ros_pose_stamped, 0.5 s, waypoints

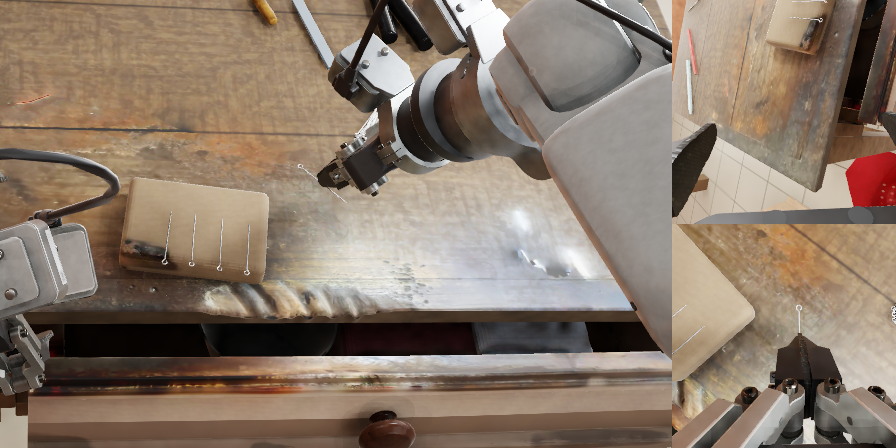R 754 12 40, 32 41 -85, 84 -53 6, 1. L 563 188 95, 74 -3 -67, -59 -50 -64, 100. Camera -6 -7 831, 67 0 -74, 19 -97 17
right_pose: {position: {x: 0.7544, y: 0.0117, z: 0.0400}, orientation: {x: -0.839, y: -0.472, z: -0.249, w: 0.105}}
right_gripper: {position: 0.0015}
left_pose: {position: {x: 0.5626, y: 0.1878, z: 0.0954}, orientation: {x: -0.787, y: 0.463, z: -0.358, w: 0.194}}
left_gripper: {position: 0.1001}

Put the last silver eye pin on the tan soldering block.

right_pose: {position: {x: 0.7328, y: 0.0379, z: 0.0651}, orientation: {x: -0.685, y: -0.675, z: -0.271, w: 0.025}}
right_gripper: {position: 0.0000}
left_pose: {position: {x: 0.5623, y: 0.1876, z: 0.0953}, orientation: {x: -0.787, y: 0.463, z: -0.358, w: 0.194}}
left_gripper: {position: 0.1004}
